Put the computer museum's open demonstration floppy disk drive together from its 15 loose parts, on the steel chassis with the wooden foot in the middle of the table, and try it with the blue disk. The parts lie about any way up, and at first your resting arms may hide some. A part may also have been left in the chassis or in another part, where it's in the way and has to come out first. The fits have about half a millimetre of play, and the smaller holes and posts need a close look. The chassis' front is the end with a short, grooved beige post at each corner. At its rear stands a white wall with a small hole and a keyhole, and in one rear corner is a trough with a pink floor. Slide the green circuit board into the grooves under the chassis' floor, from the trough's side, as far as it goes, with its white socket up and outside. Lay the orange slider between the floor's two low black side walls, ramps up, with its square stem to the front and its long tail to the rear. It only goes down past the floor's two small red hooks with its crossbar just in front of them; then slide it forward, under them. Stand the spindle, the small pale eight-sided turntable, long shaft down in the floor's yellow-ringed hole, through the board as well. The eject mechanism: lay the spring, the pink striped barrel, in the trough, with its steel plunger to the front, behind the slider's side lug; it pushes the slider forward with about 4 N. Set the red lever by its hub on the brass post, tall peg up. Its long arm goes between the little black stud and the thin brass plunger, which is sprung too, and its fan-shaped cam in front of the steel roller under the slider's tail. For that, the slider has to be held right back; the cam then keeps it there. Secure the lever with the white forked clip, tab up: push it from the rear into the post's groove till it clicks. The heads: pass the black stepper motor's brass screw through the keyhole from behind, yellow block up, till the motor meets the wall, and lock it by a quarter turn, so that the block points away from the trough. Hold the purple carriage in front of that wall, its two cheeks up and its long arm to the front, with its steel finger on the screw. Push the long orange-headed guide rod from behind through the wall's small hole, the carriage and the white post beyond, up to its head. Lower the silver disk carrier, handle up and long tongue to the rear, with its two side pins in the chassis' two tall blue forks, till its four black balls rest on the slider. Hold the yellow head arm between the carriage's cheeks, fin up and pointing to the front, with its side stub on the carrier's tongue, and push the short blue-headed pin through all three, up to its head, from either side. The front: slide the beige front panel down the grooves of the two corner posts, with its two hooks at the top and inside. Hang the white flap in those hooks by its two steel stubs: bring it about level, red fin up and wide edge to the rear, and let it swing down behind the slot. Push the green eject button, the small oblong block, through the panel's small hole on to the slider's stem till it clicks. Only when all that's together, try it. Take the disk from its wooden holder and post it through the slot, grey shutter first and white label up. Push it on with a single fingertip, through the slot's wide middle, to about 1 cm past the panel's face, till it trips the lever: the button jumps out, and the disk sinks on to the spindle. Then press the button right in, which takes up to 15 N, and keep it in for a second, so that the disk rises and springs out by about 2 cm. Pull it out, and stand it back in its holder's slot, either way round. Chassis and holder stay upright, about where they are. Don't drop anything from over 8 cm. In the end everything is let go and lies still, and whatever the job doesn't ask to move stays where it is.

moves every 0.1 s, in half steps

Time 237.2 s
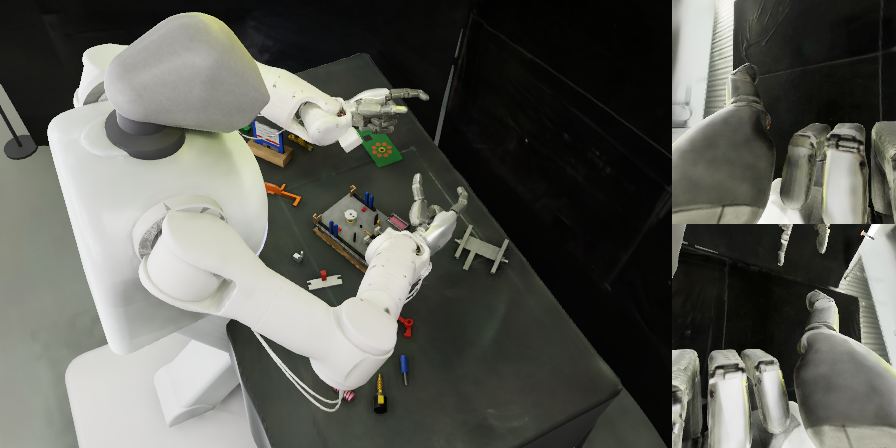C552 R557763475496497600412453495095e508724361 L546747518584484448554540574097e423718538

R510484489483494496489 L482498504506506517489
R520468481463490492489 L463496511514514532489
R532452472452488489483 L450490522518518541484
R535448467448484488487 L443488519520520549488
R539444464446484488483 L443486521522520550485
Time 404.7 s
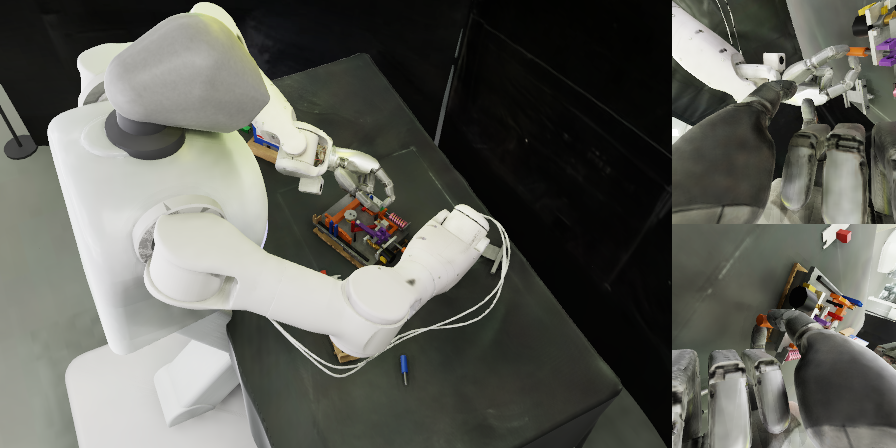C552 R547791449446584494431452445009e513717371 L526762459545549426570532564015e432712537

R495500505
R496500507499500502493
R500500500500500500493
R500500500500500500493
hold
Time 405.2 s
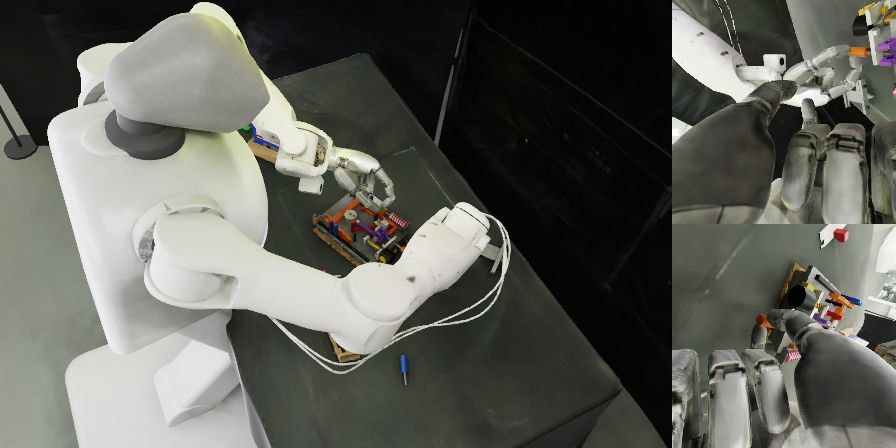C552 R546791449445583493432451446009e513717372 L526762459545549426570532564015e432712537

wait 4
R498500500
R496498501506500492493
R497498503515500486493
R497500505502500500493
R499500506487500513493
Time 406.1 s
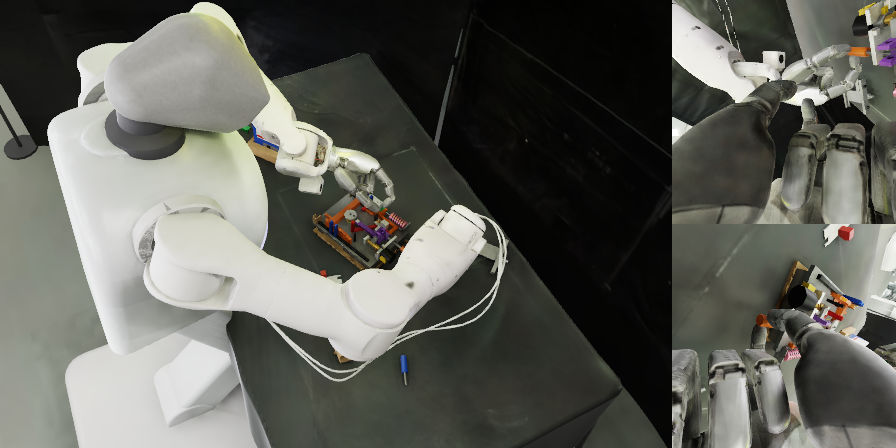C552 R546791449447585495431453445009e513717370 L526762459545549426570532564015e432712537

R497500507485498516493
R496500507485500516493
R493500506498500500493
R493500504513498487493
R494500501517500486493e498490455
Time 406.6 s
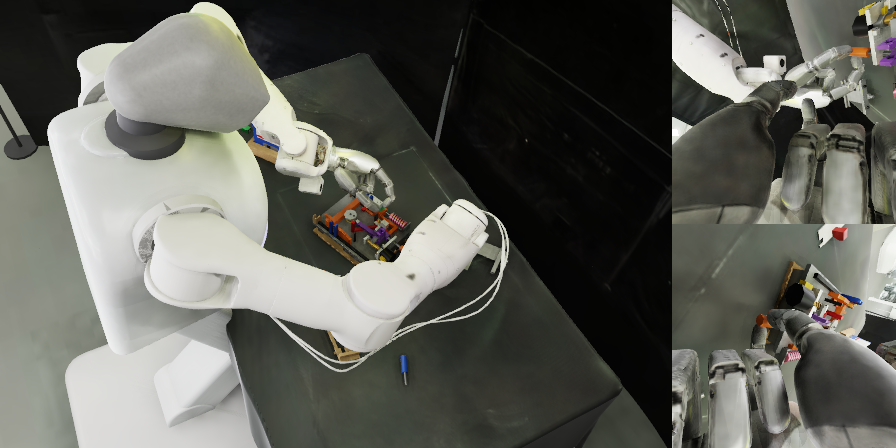C552 R546791450445583492432450447009e514717373 L526762459545549426570532564015e432712537

R497498503517500486493e497490460
R499498504504500499493
R499500504489500513493
R495500505485498516493
R495500505485498516493
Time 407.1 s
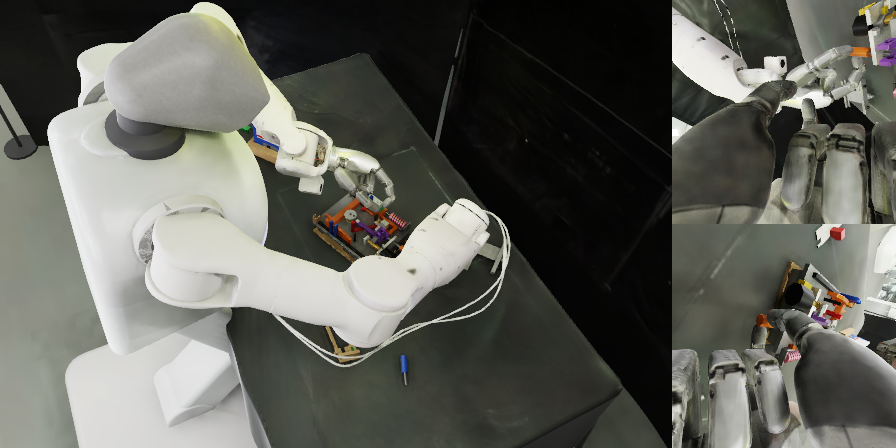C552 R546792450442581490434446448009e514715374 L526762459545549426570532564015e432712537

R493500506499500502493
R491498504512500489493
R495498503517500486493
R495498503517500486493
R495500505504500499493
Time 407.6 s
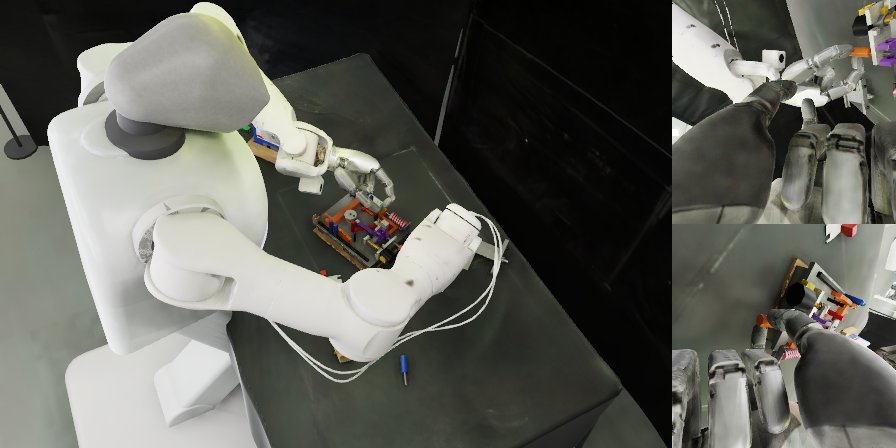C552 R545791450450586497429457445009e513715370 L526762459545549426570532564015e432712537

R497500505489498515493e509490539
R496500507486498518493e510488551
R493500506485498516493
R493500506499500502493
R493498506512500489493
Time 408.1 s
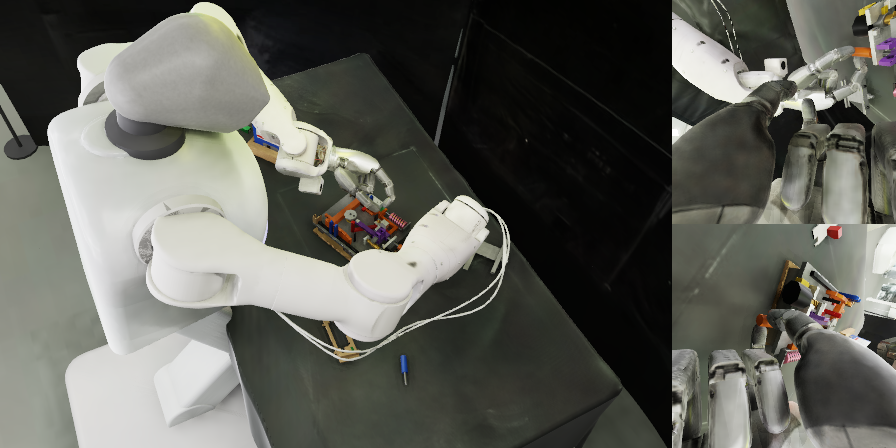C552 R545792451444582491433448448009e515714376 L526762459545549426570532564015e432712537

R494498501510500491493
R496500501
R495500503
R495500505
R500500500
hold
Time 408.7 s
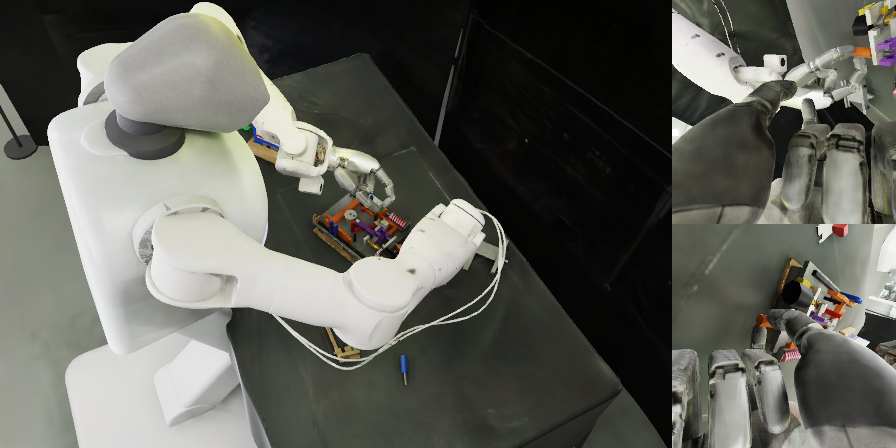C552 R545791451446584493431451446009e514714373 L526762459545549426570532564015e432712537

hold
hold
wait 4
R499500502498500500493
R495500505496500501493
R493500506495500503493
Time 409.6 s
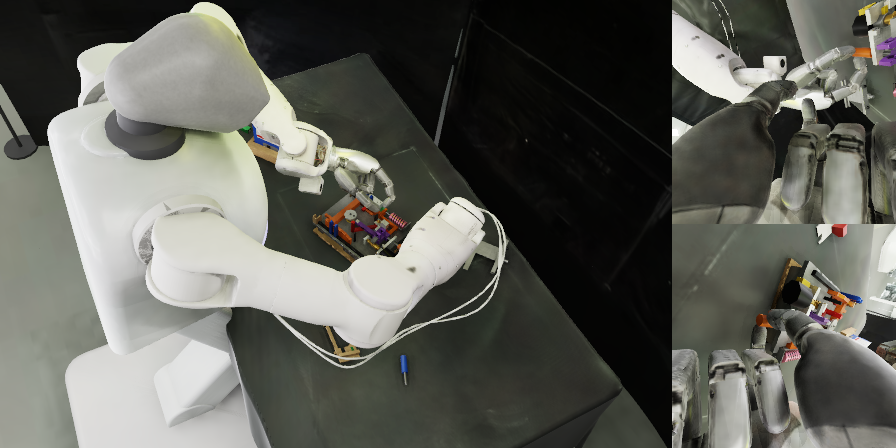C552 R545791451445583491431450447009e515714374 L526762459545549426570532564015e432712537

R500500500500500500493
R500500500500500500493
hold
hold
hold
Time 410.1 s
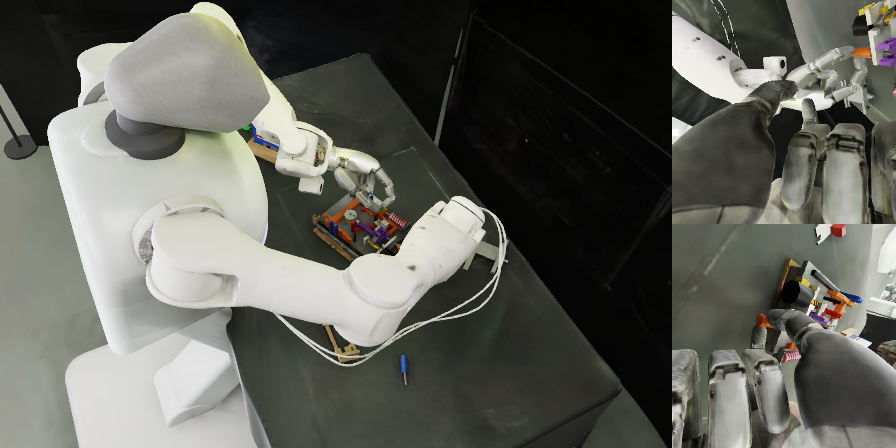C552 R545791451445583491432449448009e515714374 L526762459545549426570532564015e432712537

hold
R498500499
R496500499
R496500501507500494493
R497498503513500487493
R497500503502500500493
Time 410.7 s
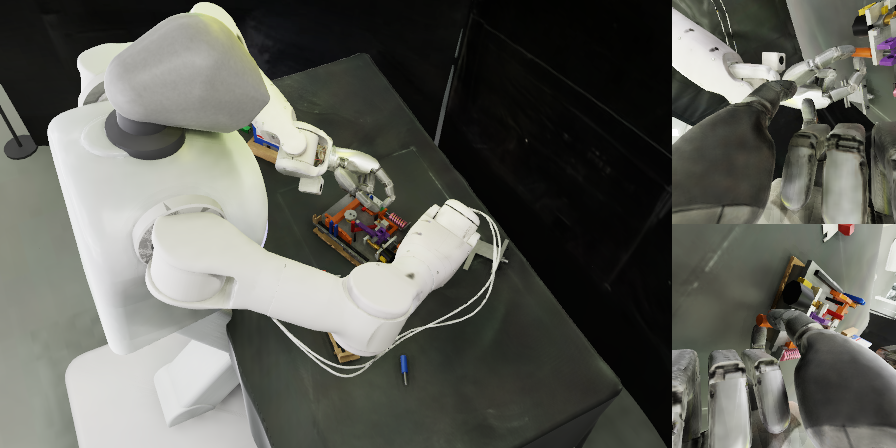C552 R544791451449586495429455446009e514714371 L526762459545549426570532564015e432712537

R499502504489500513493
R497500505485500516493
R495500503485500516493
R493500504499500502493
R490500502512498489493
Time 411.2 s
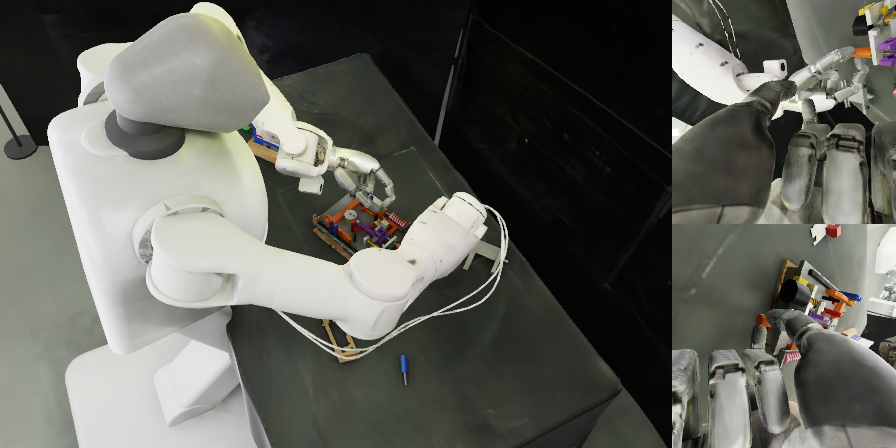C552 R544791452444582489432447449009e515714377 L526762459545549426570532564015e432712537

R494500501517500486493e499490459
R496498501515500486493e498490464
R499500502500500500493
R499502504489500513493
R497500505485500516493
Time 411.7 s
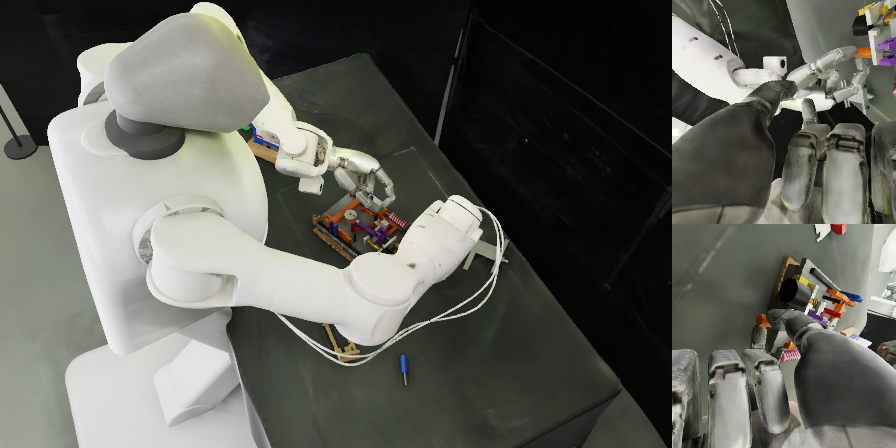C552 R544791452444583490432448448009e515713374 L526762459545549426570532564015e432712537

R495502503483500516493
R495500503499498502493
R495498503514498489493
R500500498508502492493
R500502498
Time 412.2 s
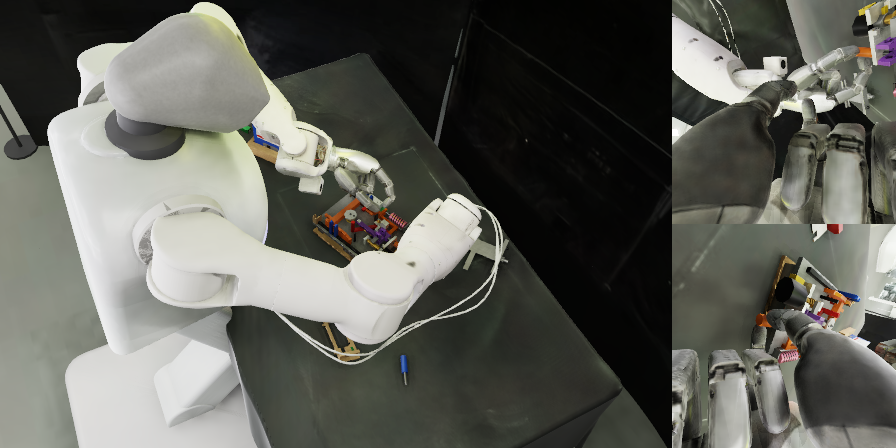C552 R543791453445583491432449447009e515713375 L526762459545549426570532564015e432712537

R497502503
R497500503
R500500500
R500500500
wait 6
R500500500500500500520
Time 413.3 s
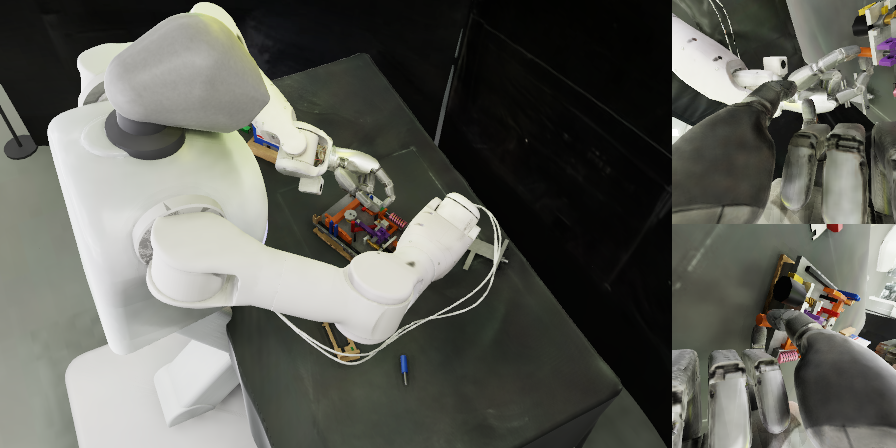C552 R542791453445583491432449448009e515713375 L526762459545549426570532564015e432712537

R500500500500500500520
R500500500500500500513
hold
hold
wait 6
R511482504
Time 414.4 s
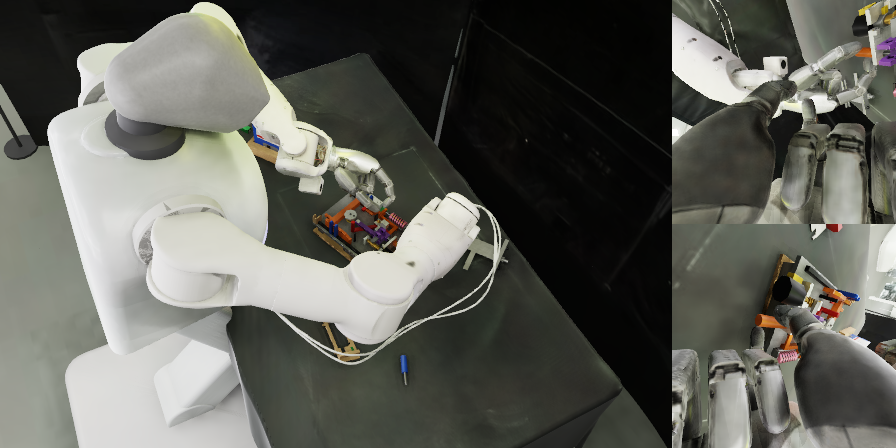C552 R543791453445583491432449448023e515713375 L526762459545549426570532564015e432712537

R522464505
R518452506
R512446506
R507444503
R502446500
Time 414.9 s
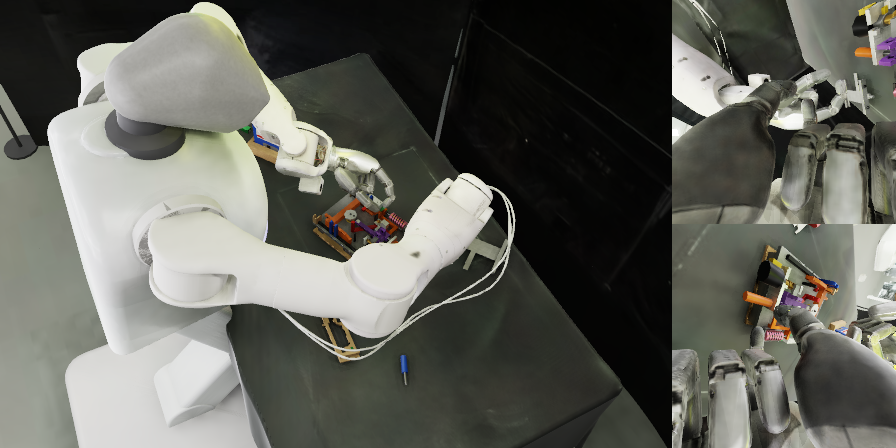C552 R546777455445583491432449448023e516708375 L526762459545549426570532564015e432712537

R500472500e503474495
R500494500e502484501
hold
hold
hold
R501500504e500500502
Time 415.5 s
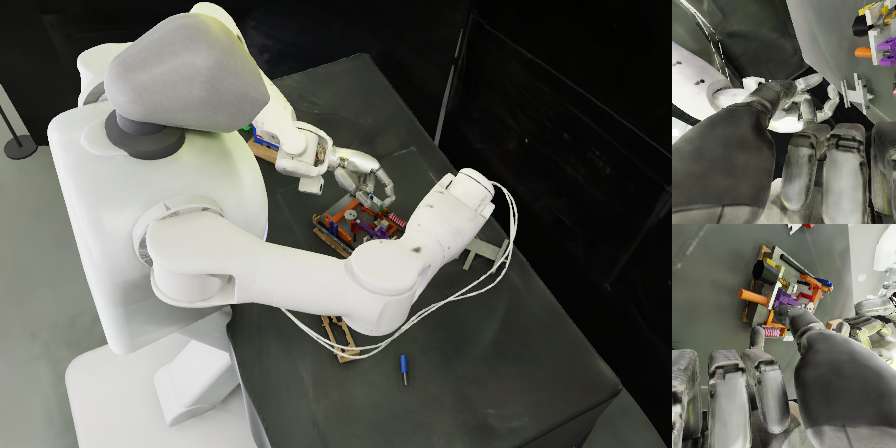C552 R546775454445583491432449448023e517705374 L526762459545549426570532564015e432712537

R501502514503502497500e501498506
R500506527509504496500e502498508
R501508539511506493500e501496512
R503510549512508491500e502494518
R505508556514512491500e503494522
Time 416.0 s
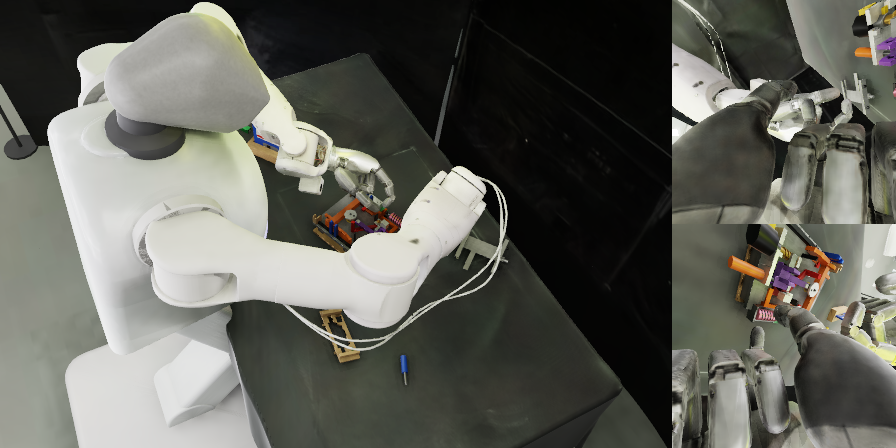C552 R547777464449586503426458448023e517704378 L526762459545549426570532564015e432712537

R506508560516516490500e502492524
R509510564518520490500e502490526
R515510562516524488500e501490529
R519508557516528488500e501490529
R526508549516534488500e501488529
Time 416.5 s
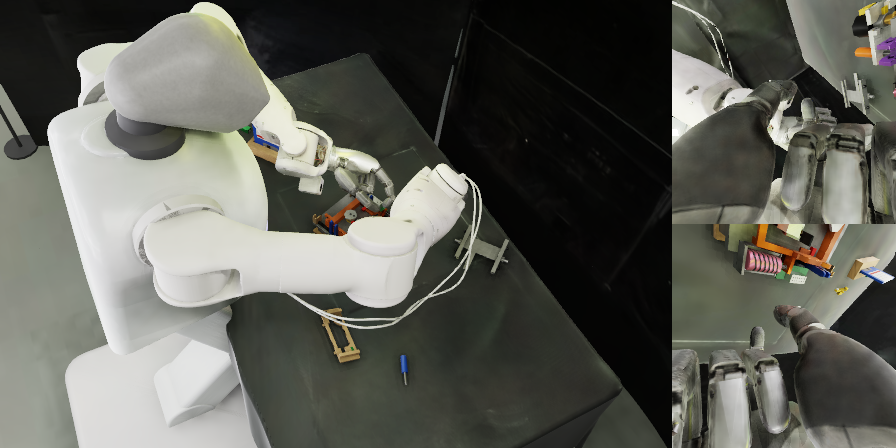C552 R551779481463589528411474462023e517701385 L526762459545549426570532564015e432712537

R532508540514538489500e499486531
R535508529511540487500e497486531
R543508517509542488500e497486531
R546506504507544488500e497486531
R549504491505544486500e497484530
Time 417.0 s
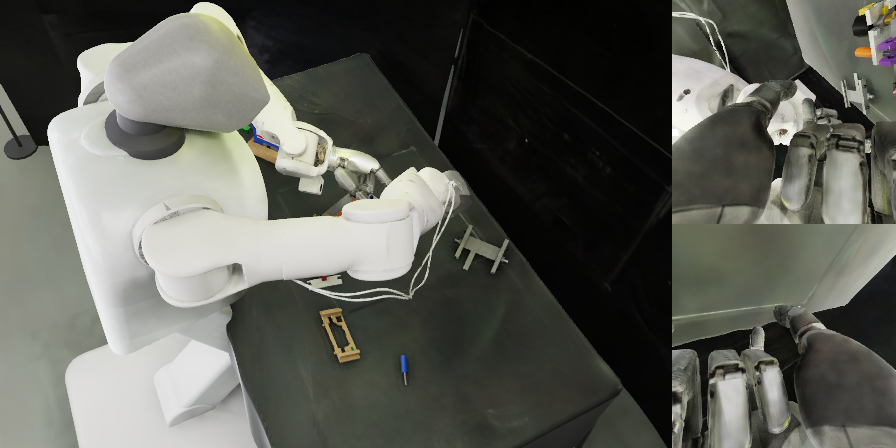C552 R563781485489588547401488499023e517697393 L526762459545549426570532564015e432712537

R549504480505544486500e495486530
R549502472505544486500e494486528
R547498464503542487500e493488524
R542494459503540487500e495488522
R536494459501536487500e494488520
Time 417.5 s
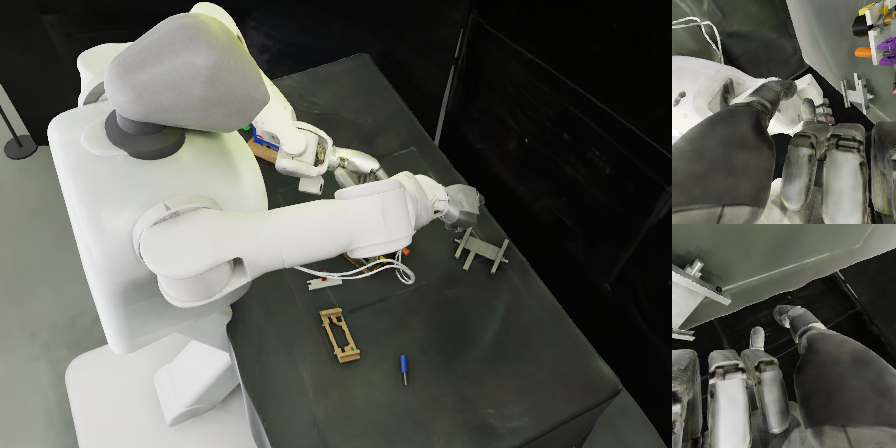C552 R575781476520585548408500539023e515693400 L526762459545549426570532564015e432712537

R528494463502530489500e496492517
R523492468502524491500e497492513
R517494476501518494500e498494509
R509496486499510496500e499498504
R503498495e499498502
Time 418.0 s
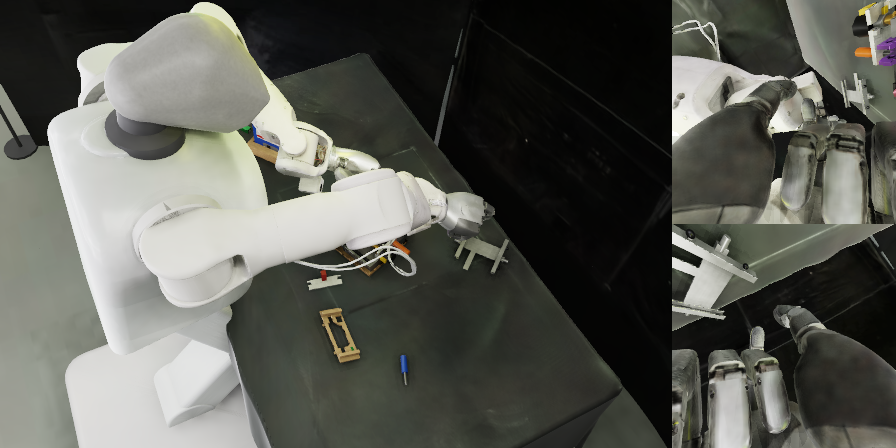C552 R580780469533583544416505554023e514692402 L526762459545549426570532564015e432712537

hold
hold
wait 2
R500518500
R500534500
R498524500
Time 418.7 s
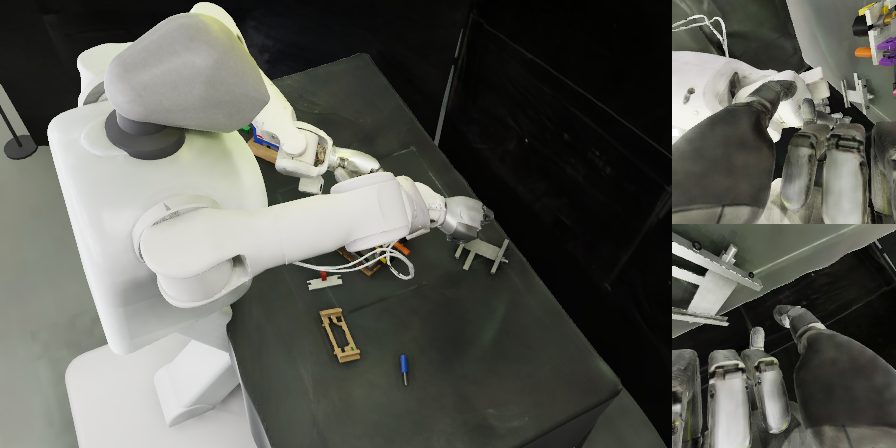C552 R580784469533583544416505554023e514695404 L526762459545549426570532564015e432712537

R498506500e496498509
Re498494509
hold
hold
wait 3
R500478500
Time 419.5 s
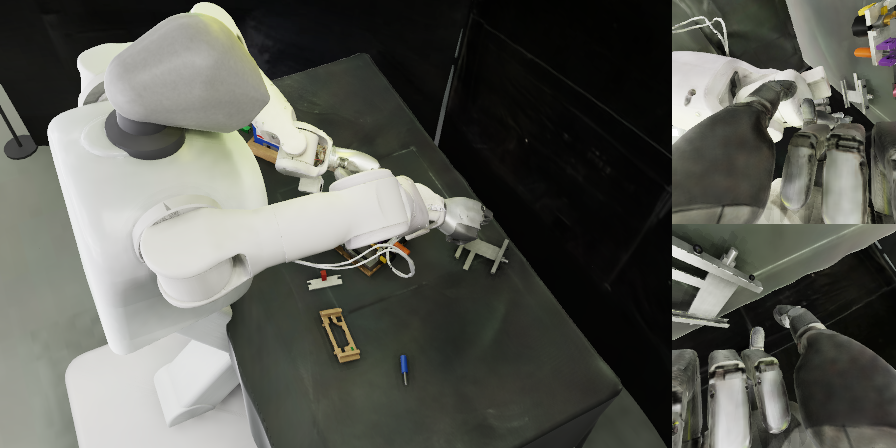C552 R580783469533583544416505554023e514694405 L526762459545549426570532564015e432712537

R500454500
R504452499
R502458500e492454510
R500478500e491468514
R501492504
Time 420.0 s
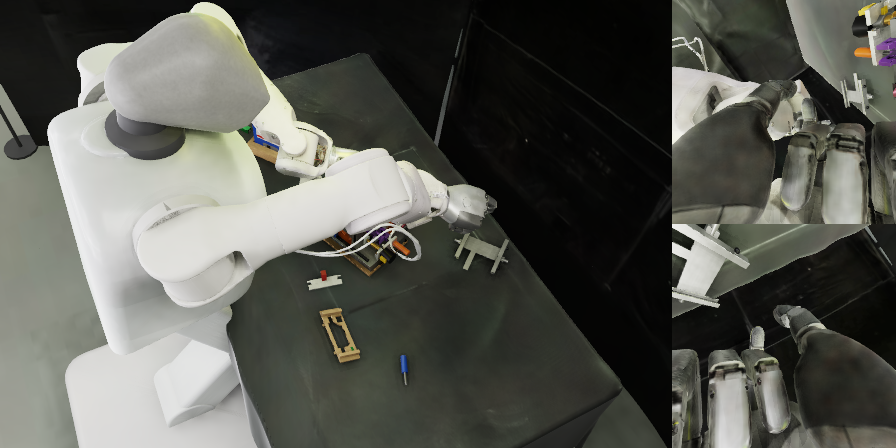C552 R580774469533583544416505554023e513685405 L526762459545549426570532564015e432712537

hold
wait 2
R498504500e499500502
R496514499500500502500e495502515
R496524499e488502529
R498524500e484502537
